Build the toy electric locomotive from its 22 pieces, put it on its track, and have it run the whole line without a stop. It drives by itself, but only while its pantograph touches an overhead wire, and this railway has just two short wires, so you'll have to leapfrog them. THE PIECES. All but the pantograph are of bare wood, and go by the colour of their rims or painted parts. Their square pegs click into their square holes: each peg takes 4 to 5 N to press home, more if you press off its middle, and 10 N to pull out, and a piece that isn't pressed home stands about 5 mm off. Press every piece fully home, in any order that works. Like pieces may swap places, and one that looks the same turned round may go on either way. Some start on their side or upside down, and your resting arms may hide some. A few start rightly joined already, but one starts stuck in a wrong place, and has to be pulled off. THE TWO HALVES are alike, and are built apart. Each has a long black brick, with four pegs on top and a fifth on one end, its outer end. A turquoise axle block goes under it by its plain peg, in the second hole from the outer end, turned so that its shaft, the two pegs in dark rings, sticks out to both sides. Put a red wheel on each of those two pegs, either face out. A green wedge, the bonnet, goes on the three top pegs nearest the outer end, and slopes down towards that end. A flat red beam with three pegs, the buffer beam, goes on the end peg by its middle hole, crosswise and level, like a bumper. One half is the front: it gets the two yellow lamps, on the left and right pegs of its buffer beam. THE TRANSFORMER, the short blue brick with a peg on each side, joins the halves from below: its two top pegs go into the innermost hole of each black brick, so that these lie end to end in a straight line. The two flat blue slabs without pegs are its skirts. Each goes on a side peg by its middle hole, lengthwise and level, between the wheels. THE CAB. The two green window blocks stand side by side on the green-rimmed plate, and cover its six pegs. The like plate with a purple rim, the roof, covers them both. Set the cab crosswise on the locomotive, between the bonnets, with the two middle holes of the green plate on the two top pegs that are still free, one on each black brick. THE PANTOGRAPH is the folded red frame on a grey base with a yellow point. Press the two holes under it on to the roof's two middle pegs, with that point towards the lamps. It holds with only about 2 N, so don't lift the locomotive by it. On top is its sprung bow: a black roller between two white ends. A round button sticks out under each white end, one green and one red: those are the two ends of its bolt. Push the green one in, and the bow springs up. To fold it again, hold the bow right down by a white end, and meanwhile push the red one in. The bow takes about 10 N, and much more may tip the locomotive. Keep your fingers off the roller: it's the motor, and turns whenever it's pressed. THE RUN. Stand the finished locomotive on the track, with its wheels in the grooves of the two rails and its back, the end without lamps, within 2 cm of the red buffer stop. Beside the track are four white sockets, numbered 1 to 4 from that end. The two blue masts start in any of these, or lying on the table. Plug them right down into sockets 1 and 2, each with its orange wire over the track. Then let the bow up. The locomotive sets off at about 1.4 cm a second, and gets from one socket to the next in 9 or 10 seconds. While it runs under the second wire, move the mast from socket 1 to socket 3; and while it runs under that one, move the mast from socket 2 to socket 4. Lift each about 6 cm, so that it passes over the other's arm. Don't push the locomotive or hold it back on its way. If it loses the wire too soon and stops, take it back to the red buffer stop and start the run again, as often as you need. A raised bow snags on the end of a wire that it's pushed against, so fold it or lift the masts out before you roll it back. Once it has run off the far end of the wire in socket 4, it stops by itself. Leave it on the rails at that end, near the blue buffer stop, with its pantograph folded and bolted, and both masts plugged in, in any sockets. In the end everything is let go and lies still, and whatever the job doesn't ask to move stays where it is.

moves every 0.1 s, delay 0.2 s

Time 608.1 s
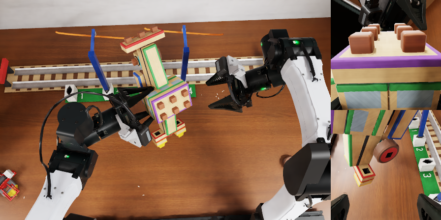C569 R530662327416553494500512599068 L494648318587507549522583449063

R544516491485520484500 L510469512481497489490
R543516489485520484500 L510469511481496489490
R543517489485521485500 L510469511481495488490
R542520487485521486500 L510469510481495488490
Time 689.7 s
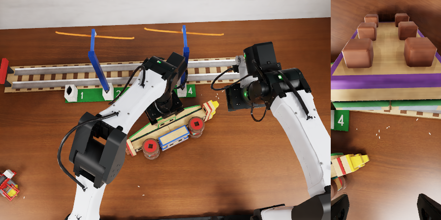C569 R555680332496595531599500513068 L500706327507599488590499545063

L500497500
L500497501
L500496501
L500496501
L500497501
L500497501
L500497501
L500496501
L500496501
L500497501
L500497502
L500497501
R503499499500501500500 L501494501501500499490
R506499499 L502492502
R510499497500503500500 L503488504503500497490
R515499495500505500500 L505485505504500496490
R521499491500506500500 L504485505504500497490
R526502488499507500500 L503485504504500497490
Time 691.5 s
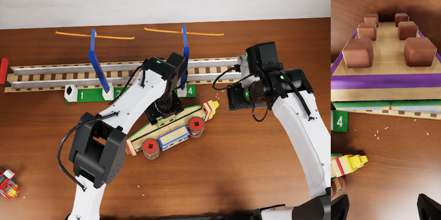C569 R556679332496594533599500512068 L500706327507599488590499545063

R533505482499510500500 L504485505504500497490
R537507477498511500500 L503486504504500497490
R525507482498508500500 L503485505504500497490
R524507481498508500500 L503486504504500497490
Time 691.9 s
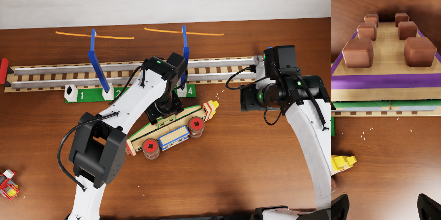C569 R565677329500593536600500501068 L500706327507599488590499545063

R528510477498509500500 L503486504504500497490
R528510477498509500500 L503485504504500497490
R528509475499509500500 L503486504504500497490
R529510473499510500500 L503486504504500497490
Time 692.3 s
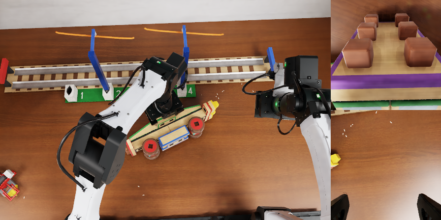C569 R574676323504593537599500490068 L500706327507599488590499545063

R522511478498508501500 L503485504503500497490
R517510481498507501500 L503483504504500497490
R515512480497506501500 L502481504504500497490
R514513480497506501500 L501476503504500497490
